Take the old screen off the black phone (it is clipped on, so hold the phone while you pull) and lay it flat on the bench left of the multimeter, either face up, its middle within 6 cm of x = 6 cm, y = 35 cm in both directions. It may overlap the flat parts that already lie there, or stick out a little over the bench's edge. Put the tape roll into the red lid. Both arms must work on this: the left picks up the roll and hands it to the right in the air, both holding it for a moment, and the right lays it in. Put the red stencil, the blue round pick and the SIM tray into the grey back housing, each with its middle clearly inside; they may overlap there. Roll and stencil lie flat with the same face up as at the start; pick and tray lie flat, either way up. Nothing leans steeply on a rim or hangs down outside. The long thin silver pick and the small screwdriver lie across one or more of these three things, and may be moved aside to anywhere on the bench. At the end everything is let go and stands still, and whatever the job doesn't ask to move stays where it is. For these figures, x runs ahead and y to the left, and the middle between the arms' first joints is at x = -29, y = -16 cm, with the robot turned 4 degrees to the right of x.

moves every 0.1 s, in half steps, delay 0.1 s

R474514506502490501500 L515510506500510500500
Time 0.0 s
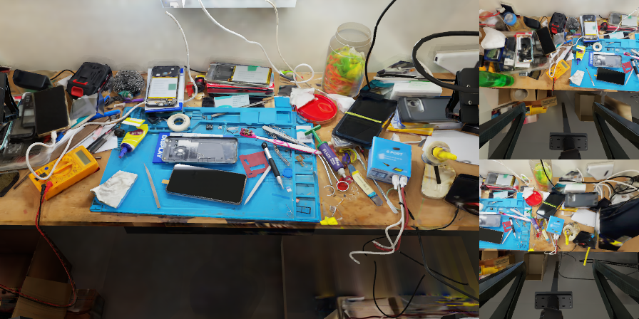C552 R587601349497587550600501503098 L410600346497587549600501502098

R447526511504480501500 L532522512501520498500
R426534514506474502500 L543530517502528499500
R443516506508480502500 L540522513502526499500
R443514504507482504500 L545516510504530499500
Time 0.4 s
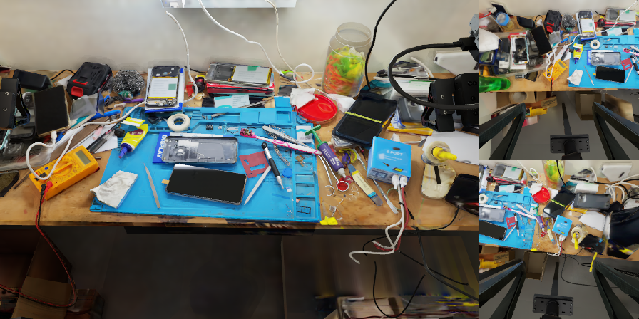C552 R580607351492587549599501514098 L412604348501588548600501496098

R436516508509480504500 L550516513505532497500
R421526508509474504500 L558522515505538497500
R441518503507482506500 L545516510505530497500
R441518503507480506500 L545518510505530497494
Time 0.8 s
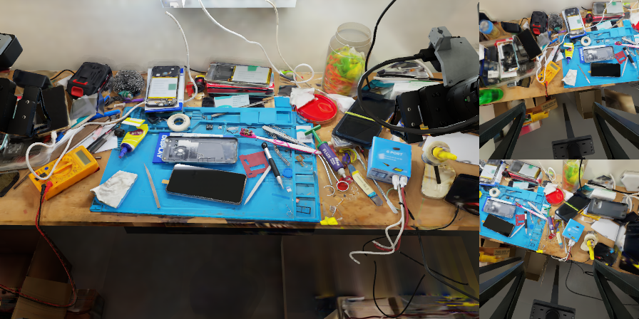C552 R568613353485586549596502528098 L419609351508587548598501481098

R434516508509478506500 L551520511505534497494
R419524508509472506500 L559524513505538497500
R439516503507478506500 L547516508503530497500
R439518503505478505500 L547520510503530497500
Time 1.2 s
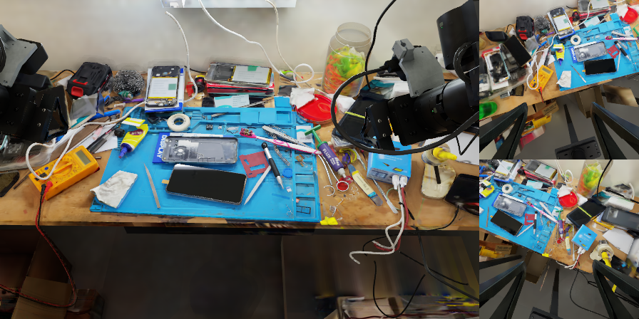C552 R558617355477584550592502539098 L425612353515587548595501468093

R432522509507476506500 L550524515503534495500
R416532511506470508500 L558534517502538494500
R439528505501476504500 L548526513501532496500
R437532504501476504495 L549526511501532496500
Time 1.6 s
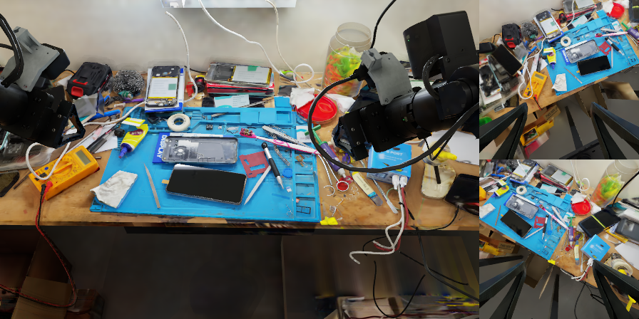C552 R549621357470581550587502548098 L430615356522586547590501457093

R430528508505472503495 L552526514503534497495
R417538509505466503500 L558534515501538496500
R437532504501474502500 L547528508499530496500
R437532504501474502500 L547526508501532496500
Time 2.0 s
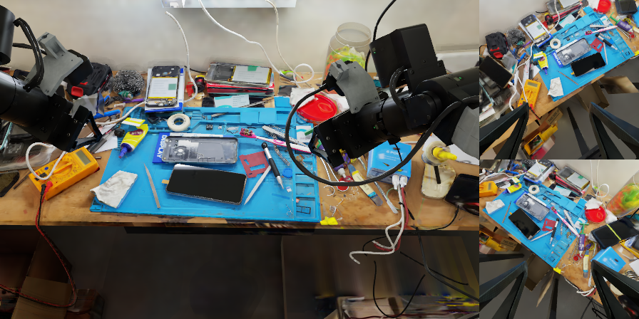C552 R539626360463579548581502559094 L436620358528586544583501445088

R428528506503472505500 L553526512503534495500
R415536509505466505500 L560532514502538494500
R437532502501472502500 L547528508499532496500
R438532500501472502500 L547526508501532496500
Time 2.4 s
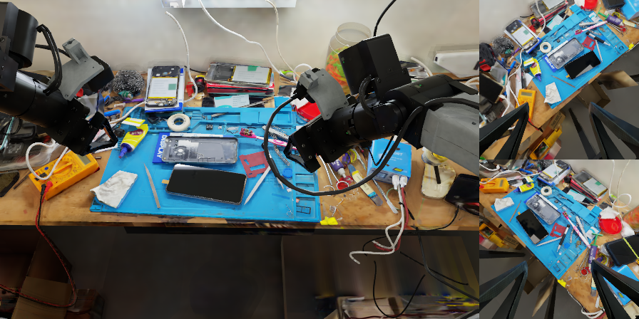C552 R527633362455578544571501570094 L443624361535585539574500433088

R431532505505470503500 L553526512503534495500
R416540505505464503500 L561532512502538494500
R438536498501472502500 L548528506500532494500
R440538499503470503500 L548526506502532494494
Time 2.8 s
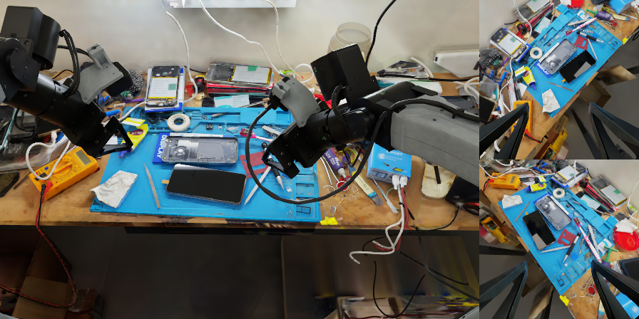C552 R519638364450577540563500578094 L448628363540585535565500424088

R435538504505468505500 L553524510503536495494
R425554501505462503500 L561530512503540495500
R445542496501470502500 L549520509503532495500
R449540497503468505500 L550516513506534493500
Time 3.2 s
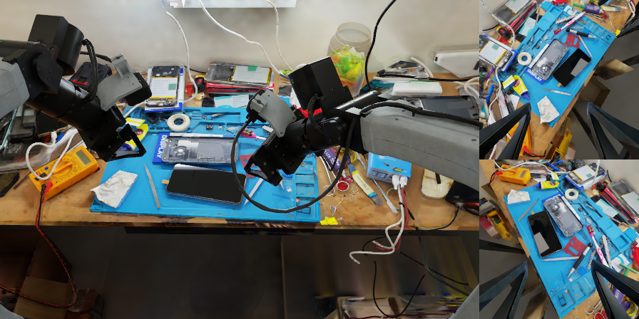C552 R509647365444576533550499587094 L455635365545585526552498415083

R444542500506464510500 L558516517508538492500
R442548499504462509500 L559518520508538492500
R446558494502460509500 L560520516508542492500
R445558496506456510500 L561518518509544490500
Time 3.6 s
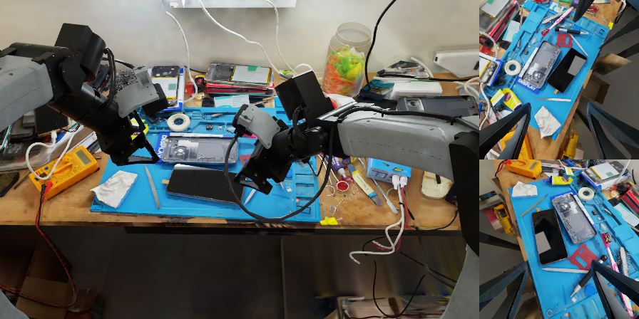C552 R504655367438574527539499592094 L460640366549585519541498409083

R447548498505460512500 L558516517509542490500
R459522498506470510500 L560530514509546490495
R468490502508480510500 L565538513509552488495
R471468509510486511500 L565544511509554488500
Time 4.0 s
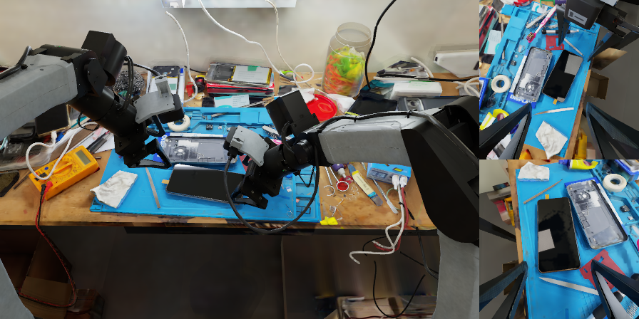C552 R500667365435574516525502597094 L467647368552585510523497403080

R475470510508490510500 L560542507509550488500
R477472510508492510500 L550530505509544488500
R479476509506494508500 L540510504509532488500
R482480506505494505500 L534506503507528487500
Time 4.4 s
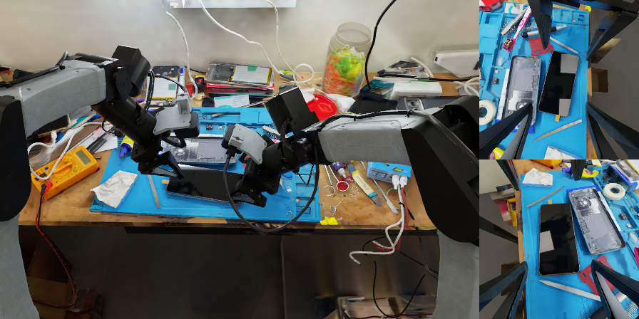C552 R498664366432572516522500598094 L474656369555583498500498400078

R487490503 L531508500505524489500
R494498498 L531512500504524491500
R499504498 L530512497503522490500
R501504498 L530508497503520490500
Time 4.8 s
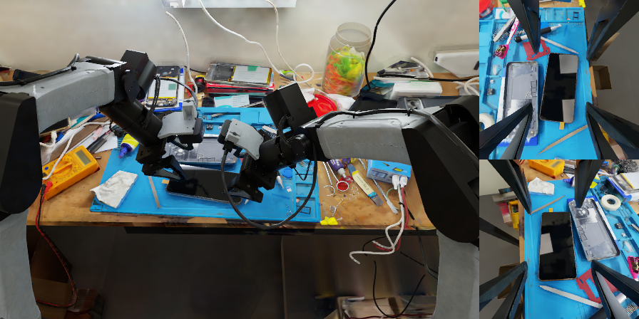C552 R497662367430570515520498598094 L475659370556583495492499400078

L527506499503518490500
L527506499503518490500
L528506497501518490500
L525502498500514492500
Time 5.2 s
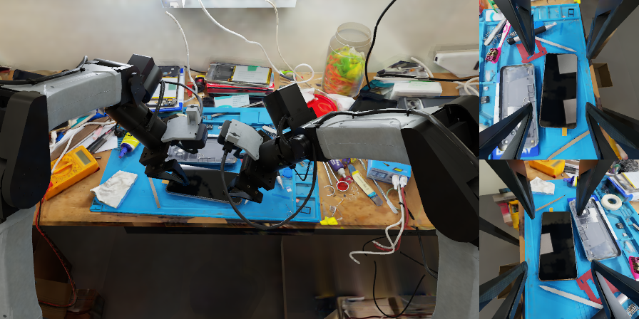C552 R496663366430570515520499598094 L477662370556583492486500401078

L523496498502510492500
L521492499502508492500
L519492499502506492500
L516492500502506492500
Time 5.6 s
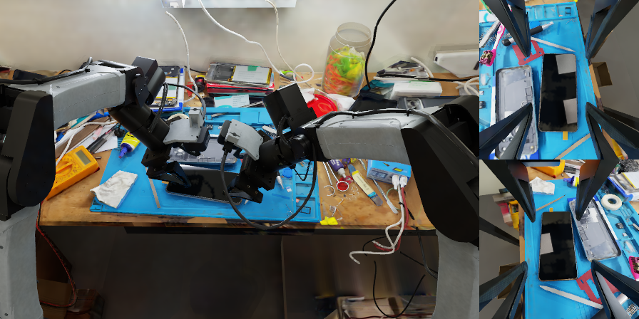C552 R496663366430570515520499598094 L477663370556582490483500401078

L517492498500506492500
L515492500500506492500
L511494499500504494500
L505500497
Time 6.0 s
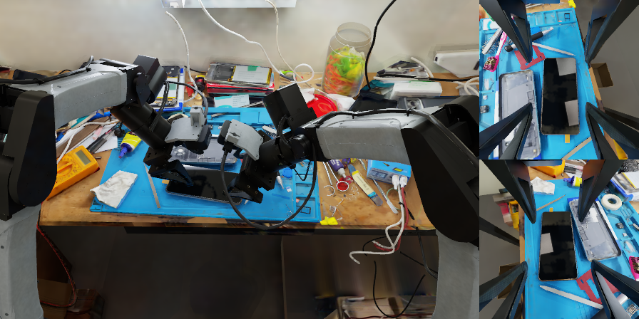C552 R496663366430570515520499598094 L479662370558581490481501402078

hold
hold
hold
hold
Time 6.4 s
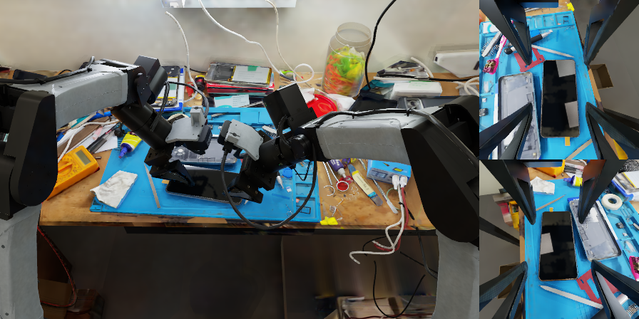C552 R496663366430570515520499598094 L480662369559580489480501402078

hold
R502518499498498501500 L504512499
R505532495 L509522496
R506534493498496501500 L510524494
R509534490 L504532491
R509536488 L499538487493496502500
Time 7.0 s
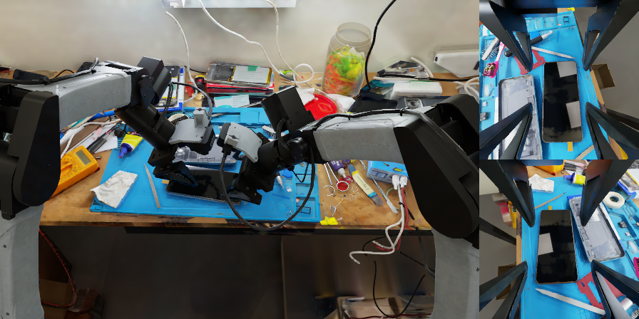C552 R496665367430570515519498598094 L481663370559580489478503402078

R511536488 L497540487493496502500
R512530487 L497532487493496502500
R511528488 L497528489493498502500
R509526488 L496528491495498503500
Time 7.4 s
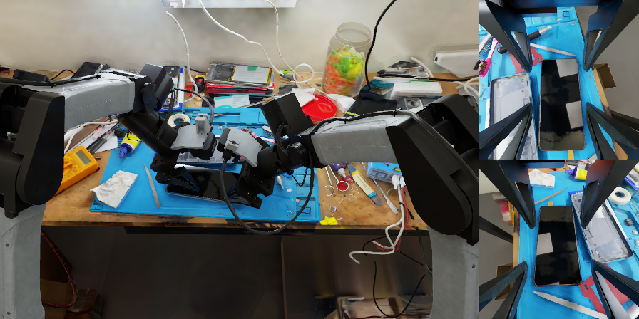C552 R496668367430570514519498598094 L482667369559580489479502402078

R511530488 L496530491495498503500
R512532487 L496530491
R511528488 L495528488495496503500
R511522488 L494524490495496503500
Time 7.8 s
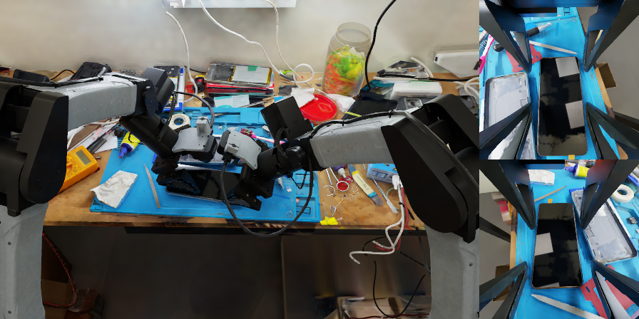C552 R496670367430570514519498598094 L482669370559580489479502402078

R511518488 L495518488495496503500
R511516488 L496516491
R511516488 L494514490
R509512490 L494514490
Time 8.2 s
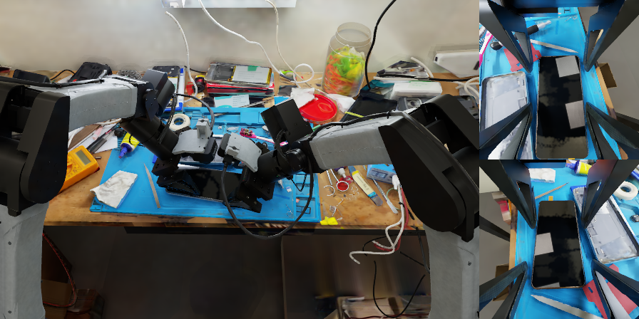C552 R496672366430570514518499598094 L482670369559580489479501402078

R503506495 L496510493
L497504497
hold
hold
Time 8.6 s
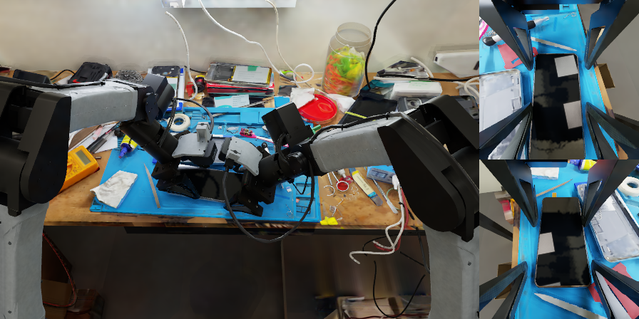C552 R496673365430570512517500599094 L481671368559580488480499402078

hold
hold
hold
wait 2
R500500500500500500468 L501492502
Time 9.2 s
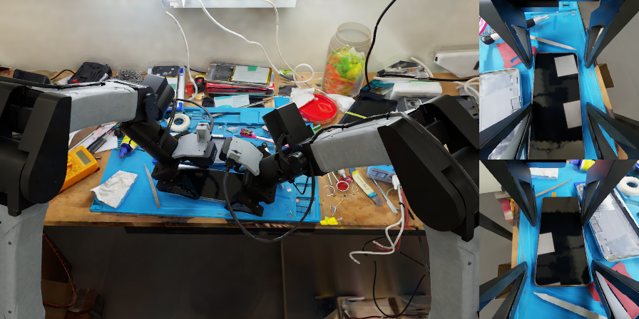C552 R497673365430570512517500598094 L481672368558580488480499402078

R500500500500500500468 L501486504
R500500500498500499485 L503482505
R501500498498500499488 L504486507
R501500498498500499488 L504490507
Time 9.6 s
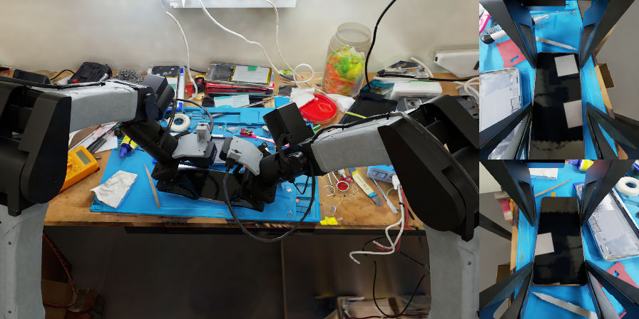C552 R497673365430570513517500598075 L481672368558581488480499402078

R501500498498500499488 L504494507
L504496507
L503496505
L503496505
L503496505
L503496505
L503496505
L503496505
L503496505
L503496505
L503496505
L501498504
R498498501
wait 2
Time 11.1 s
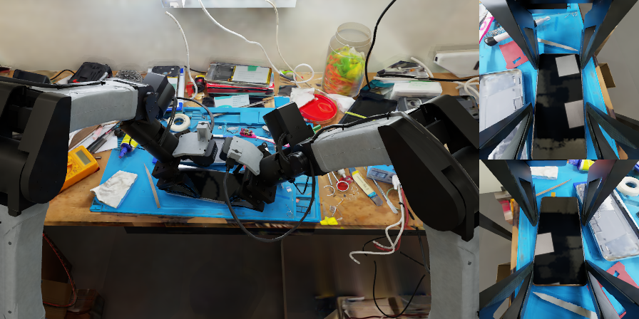C552 R497673365430570512517500598075 L482671369558580488480500402078

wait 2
L501504498
L499506498
L499506498
L499506496
L499506498
L499506498
L499506496
L499504496
L499506496
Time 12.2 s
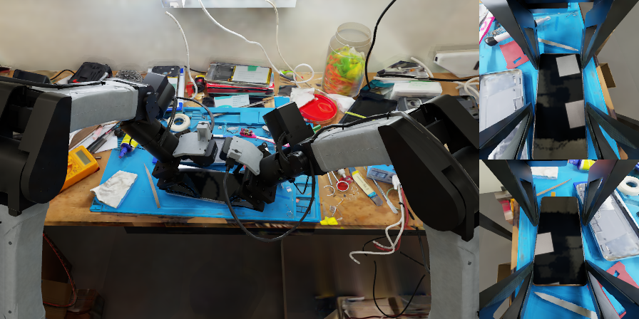C552 R497673365430570512517500598075 L482671369558580489480500402078

L499504496
L499504496
L498504493
L498506493
L499504496
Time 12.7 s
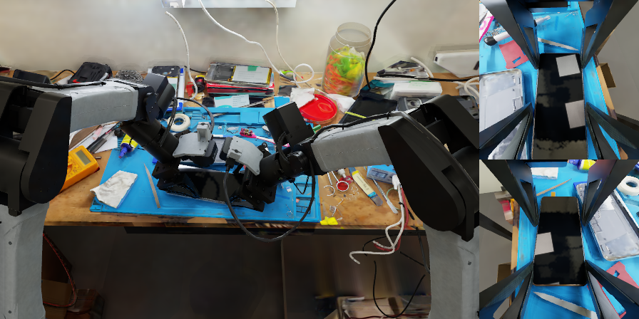C552 R497673365430570512517500598075 L481672368558581488480500402078

hold
hold
hold
L500498500500502500479
L500498500500502500479
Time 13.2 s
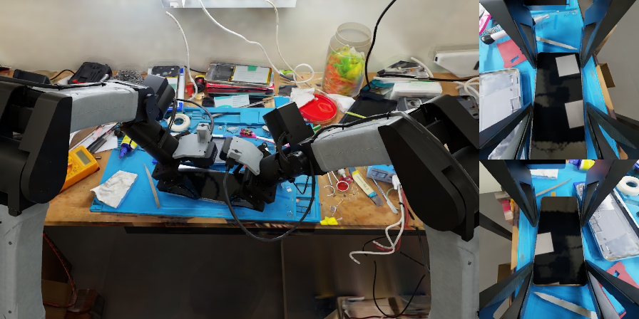C552 R497673365430570512517500598075 L481672368558581488480500402072

L500498500500500500487
L501498502500500500487
L500498500500500500487
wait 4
R500502500 L501492502
R499506502 L501484502
R500506500 L501484502
R500508500 L501478504
R502510501 L501472504
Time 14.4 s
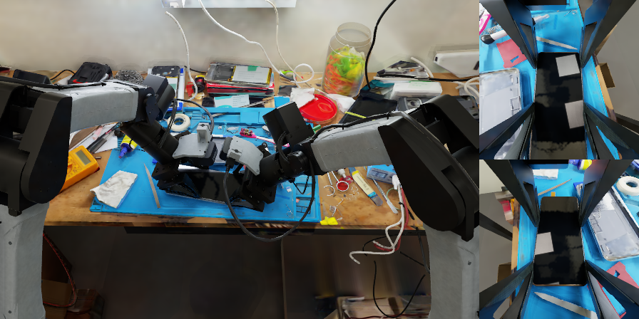C552 R497673365429570512517501598075 L481672368558581488480499402071

R501512502 L503470505
R503512503 L504466507
R503512503 L504462507505502495490
R505514503 L506460508505502495490
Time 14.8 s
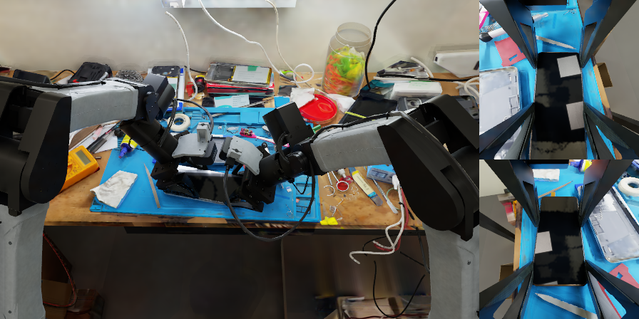C552 R496672364428569510517503599075 L481671367556581486481497402071

R505514505505502495490 L508460510508502494490
R507514506506502493490 L510462511508502494490
R509514506506502493490 L510462511508502492490
R509514506506502493490 L510462511508502492490
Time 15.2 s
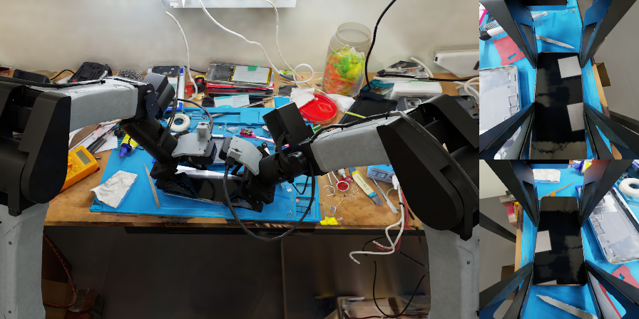C552 R496672364427568510517503599075 L480671367556582486481496402071

R509514506504502493490 L510462511508502492490
R509514504504502493490 L510462511508502492490
R509512504504502493490 L510464509506502491490
R510514503503502495490 L511466507506502491490
R510514503502502494490 L511468507506502491490
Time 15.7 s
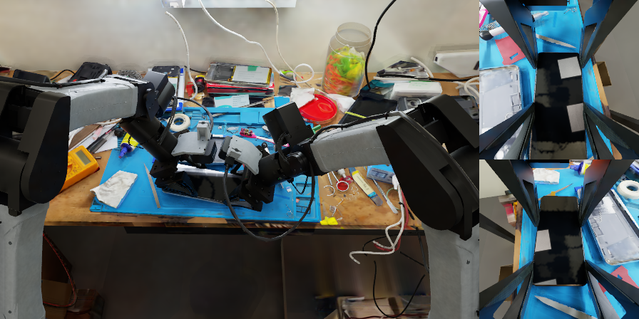C552 R495672365427568511517502599075 L480670368555583487481497402071

R511514499502502494490 L511470505504502491490
R509514496500502494490 L510472503504502491490
R509516496500502494490 L510472503504502491490
R509516496500502494490 L510476501504502491490
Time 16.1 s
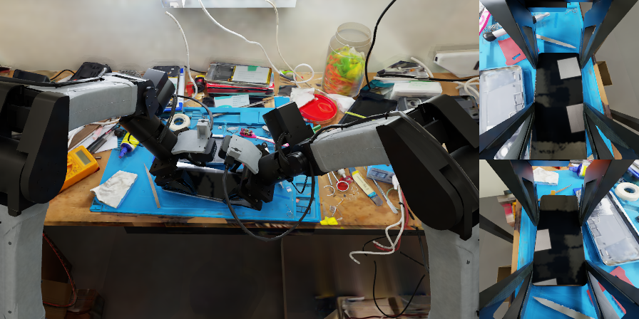C552 R495672365427568512517501599075 L480669369555582487481498402071

R509516496498502493490 L510484501502502492490
R508512494497502495490 L498514499
R508512494495502497490 L486548496492496514490
R508512494495502497490 L483554494492496516490
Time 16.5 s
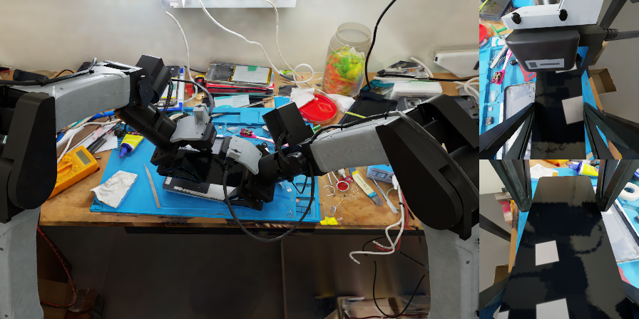C552 R496673366428568513516499599075 L484660369564576490479505402071

R506512493495502497490 L483554494492496516490
R506512491495502497490 L483550494492496514490
R506512491495502497490 L485542494493496513490
R506512493495502497490 L488524497496498509490
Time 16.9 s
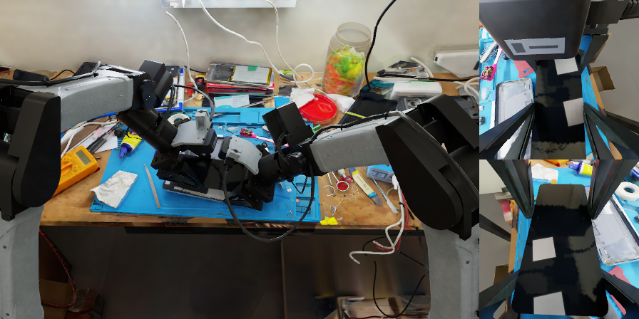C552 R496673366428568513516499599075 L483664369560579488479501402071

R506512493495502497490 L494508498
R506510493495502497490
R506510493495502497490
R506510493495502497490
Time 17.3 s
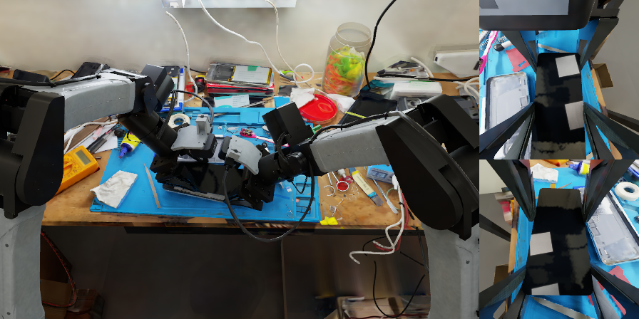C552 R496673366428568513516498599075 L481666369558581488480500402071

R506512493495502497490
R506506493495502497490
R506498493495502497490
R506500493495502497520
R505498495497502497520
R503496495496502499514
R500492494
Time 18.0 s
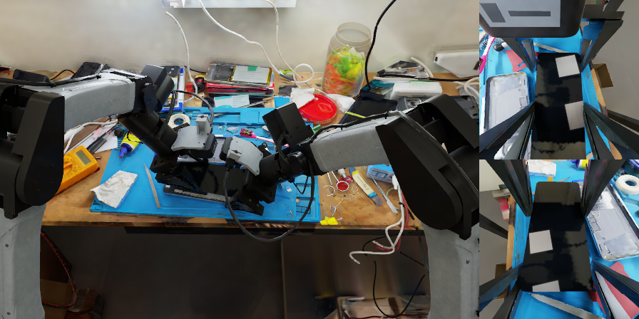C552 R497674366430570513518499598093 L481667369558581488480500402071

R500492494
R498492491
R507478489 L478480505
R517464490 L456460509
R535442486 L440442517
R551418488 L425428532512500495490
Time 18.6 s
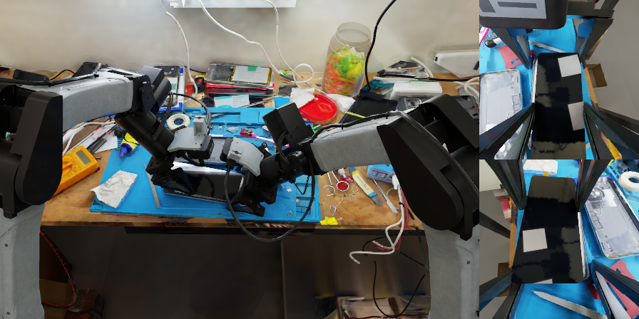C552 R499674364433573511517501598094 L477665366556581482480492402071

R561402497502504507500 L436430533516488494490
R555388502504506509500 L447432530520476495490
R531404500505502512500 L468442519516478496490
R511424505500512506488 L466448510509468496490
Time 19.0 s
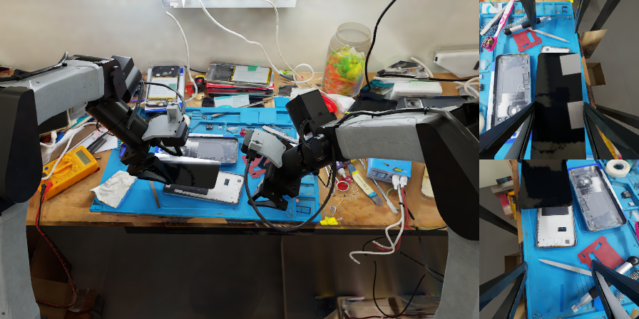C552 R511666364437576513523503597094 L468658368558581490488497401071

R498440508494522498488 L459460506505456497490
R496442515491534494485 L448460501502446499490
R490434529493542494490 L444452502502442499490
R486434529492544492486 L444454502500440500490
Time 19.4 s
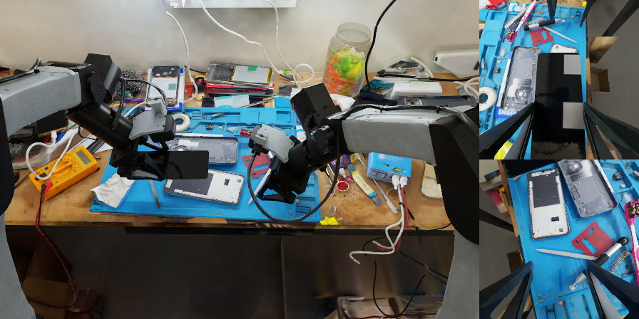C552 R514666365446583514534506594076 L463655368560580503506499400071

R488440532490546491490 L442460501499438502490
R489448534490548491486 L439464503498438501490
R489462532488548491491 L437464502497438503490
R491472527484548490487 L435464504499436504490
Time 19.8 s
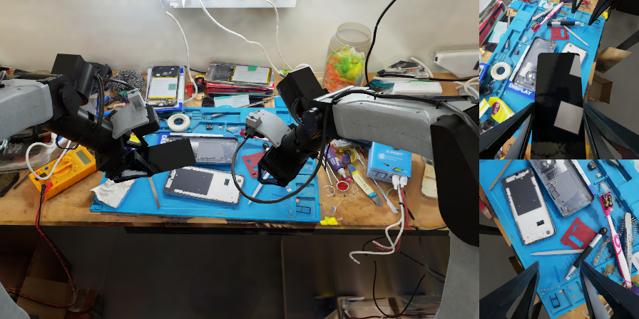C552 R515662369460590519554506584058 L456651367557580519533498406071

R489472528486548490490 L435466504501436504490
R488468530488550491486 L433466503501436502490
R486468529488550489490 L431468503501436502490
R486470529488550489486 L431470503499434502490
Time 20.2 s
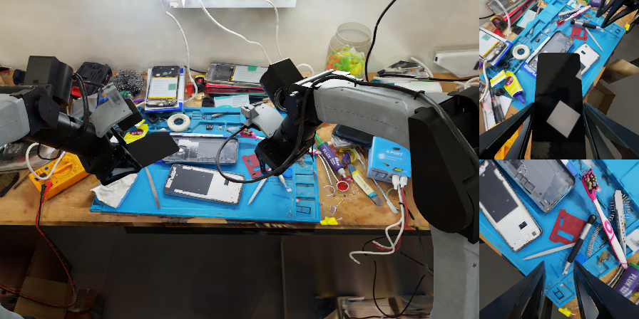C552 R517663372480597516574504567038 L447647365548580535561497421071

R486474529490550489490 L429470502501434504490
R488476530490550491488 L429472504501434504490
R488478530490550491492 L424472505501434504490
R489488543489552495500 L422474505503434505490
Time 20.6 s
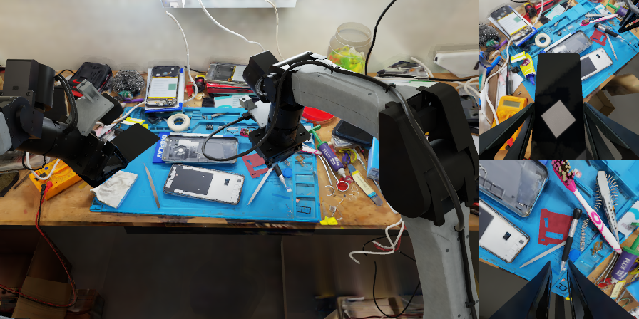C552 R519664376497600509587498549021 L440644364537581545581496442071

R488500553488552499500 L420474504503434505490
R487496540492540506500 L421474502505432505490
R488488524499526510500 L419474502505432505490
R489472512503518511500 L415476501505432505490
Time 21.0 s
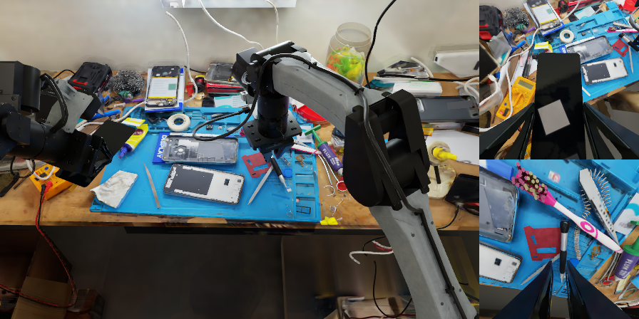C552 R518668381504600503594495535021 L433642363524582552593496464071

R485464509505512514500 L411476500505432505490
R486466505503510511500 L409476499505432505490
R487470503503508511500 L408476497505432505490
R487472503503506511500 L408478495505432505490
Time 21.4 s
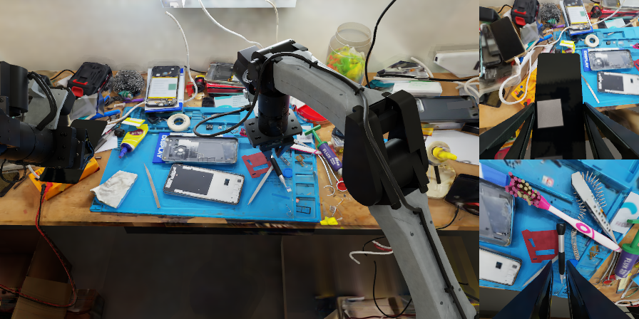C552 R518667382503600504595496531021 L422641363506582556600496495071

R489478501502504509500 L407478492504432507490
R494478500502502509500 L407476490506432508490
R495478503502500507500 L405474492506432508490
R498482501 L403472491508432508490
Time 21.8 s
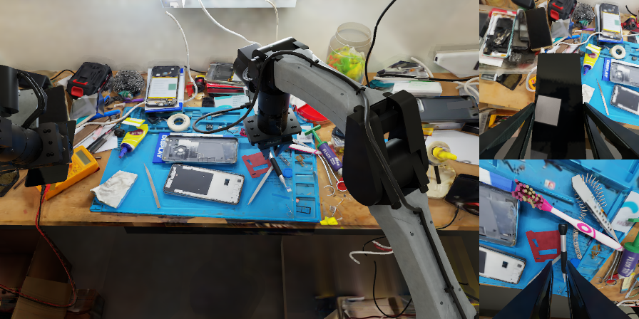C552 R517666382501600503596498529021 L413641361492583555598496520071

R498482501 L403472493508430508490
R498484501 L402470495508432508490
R499488502 L402470497506432510490
R500494500 L401470499508432510490
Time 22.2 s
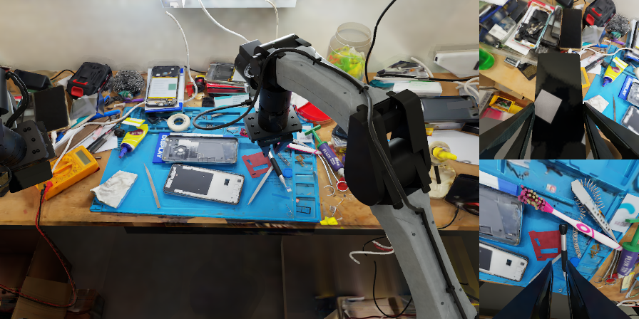C552 R517664383499600504596500528021 L403641359476584549588497548071

L403468499508432510490
R500504500 L402470495508432510490
R500504500 L404468496507432512490
L403468493507432512490
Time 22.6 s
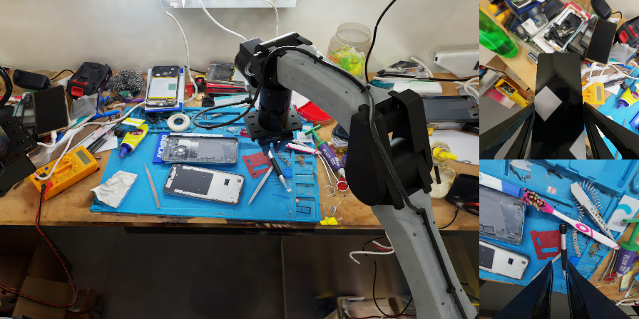C552 R517664383499600504596500528021 L392642358463585539570498571071

R500506500 L403468493509432513490
R501506498 L405470492509432515490
R501506498 L409472493507432514490
R501506498 L415488492507432514490
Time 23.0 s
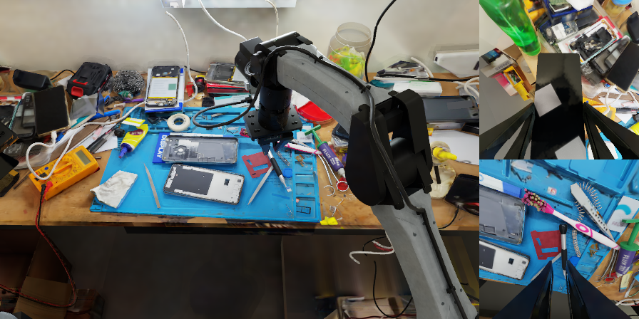C552 R517663383499600505596500529021 L381642357453585523543500590071

R501506498 L417500493509432515490
R501506498 L434524491506438516490
R501506498 L446542492506446516490
R501504498 L458542493506454516490
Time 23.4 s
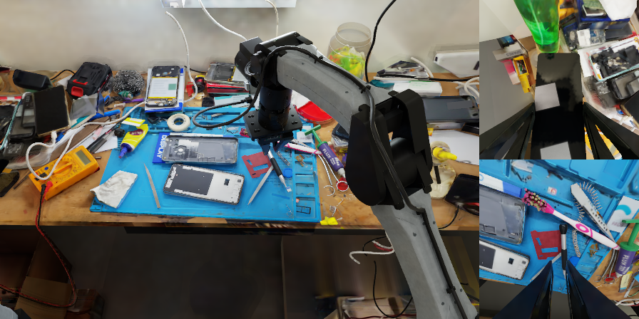C552 R517663383499600505596500529021 L374649356448585509517500599071

R501506496 L465552491504458516490
R501504498 L471562486502458515490
R501504498 L472564487500462515490
R501504498 L474538487500470515490
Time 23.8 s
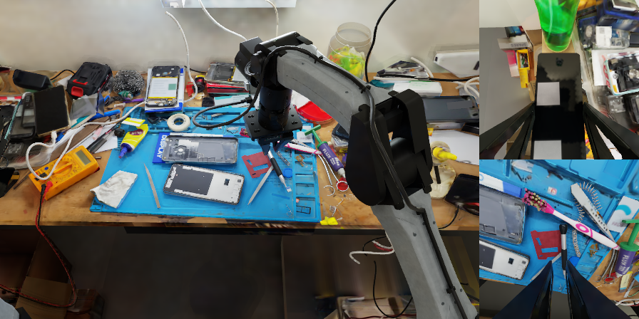C552 R517663383499600505596500529021 L373661356447585500499499600071

R501504498 L476526490500478515490
R501504498 L477520494502482517490
R501504498 L477526492498486516490
R502504499 L480526491496488514490
